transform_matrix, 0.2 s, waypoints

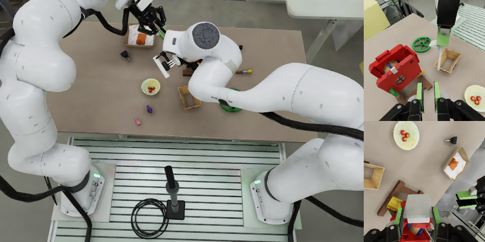R 410 3 235, 44 21 -87, 65 59 47, 48. L 511 70 232, -45 -70 -56, -80 59 -10, 21. Camera -204 -17 1076, 38 0 -92, 4 -100 1
right matrix: -0.614 0.652 0.445 0.410 0.778 0.594 0.205 0.003 -0.130 0.472 -0.872 0.235; gripper: 0.048
left matrix: -0.399 -0.798 -0.451 0.511 -0.403 0.595 -0.696 0.070 0.824 -0.096 -0.559 0.232; gripper: 0.021

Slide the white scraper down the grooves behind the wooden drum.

right matrix: -0.540 0.716 0.441 0.411 0.835 0.521 0.178 -0.014 -0.102 0.464 -0.880 0.246; gripper: 0.008
left matrix: -0.370 -0.842 -0.393 0.544 -0.489 0.537 -0.688 0.066 0.790 -0.062 -0.610 0.240
